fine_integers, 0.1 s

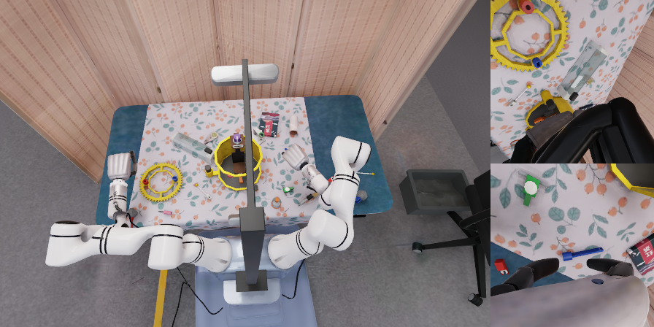R 405 -216 154, 27 -4 -96, 75 63 18, 34, tips -8 96 122, -22 124 149, -26 82 95, -39 82 75, -57 86 66. L 382 439 260, 50 -44 -75, 86 11 51, 0, tips 11 98 103, 37 111 135, 39 81 90, 54 82 79, 65 87 60. Camera -183 14 1245, 48 -2 -88, -6 -100 -2
40451,-21643,15449,12382,25998,1135,3378,-836,9604,12202,-2156,12364,14904,-2647,8212,9484,-3937,8233,7530,-5651,8632,6628,38204,43895,25995,17257,16947,674,3,1080,9765,10332,3718,11135,13514,3893,8141,8989,5419,8223,7859,6507,8712,6028

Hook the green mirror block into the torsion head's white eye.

39385,-21893,12358,13826,25888,1136,4059,-830,9620,12176,-2156,12323,14895,-2647,8212,9483,-3937,8233,7530,-5651,8632,6628,38194,43908,25990,17257,16950,669,0,1100,9755,10399,3717,11125,13509,3892,8141,8987,5416,8222,7853,6506,8712,6027
